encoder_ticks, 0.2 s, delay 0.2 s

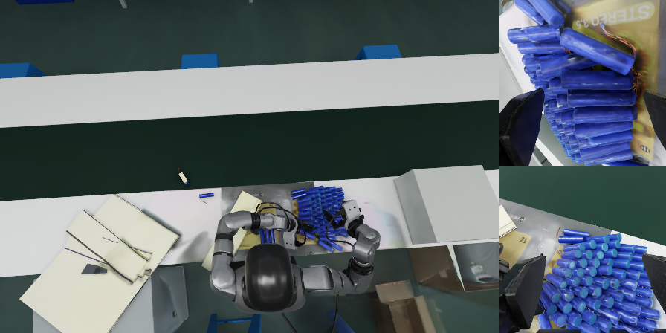R joints 3 -49 -53 -38 26 81 61, 232 -279 199, 73 32 -60, 37 -93 -4, 80. L joints -83 10 -96 11 27 -7 -24, 178 -185 57, -6 -69 -72, 22 70 -68, 79. Camera 68 55 1104, 36 -2 -93, -6 -100 0
2077,1485,1444,1613,2340,2975,2747,80,1099,2157,953,2174,2352,1964,1780,79

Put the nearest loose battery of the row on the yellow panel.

2077,1485,1444,1613,2340,2975,2747,80,1111,2136,942,2205,2365,1964,1798,80
